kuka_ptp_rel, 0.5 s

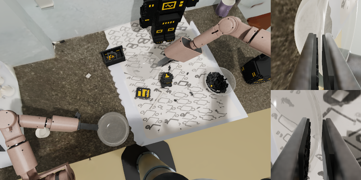R joints -21 66 7 -54 110 57 24, 544 -155 75, 8 61 -79, -10 -78 -61, 9. L joints -105 -89 82 -93 -65 121 -6, 319 228 60, -27 -83 -48, -12 -47 87, 3. Camera 214 64 833, 29 -7 -96, -25 -97 0

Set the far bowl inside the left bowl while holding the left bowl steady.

R: PTP_REL {A1 1.00, A2 -0.36, A3 -0.14, A4 -1.01, A5 0.01, A6 0.46, A7 1.19}
R: GRIP(6.6)
L: GRIP(1.2)
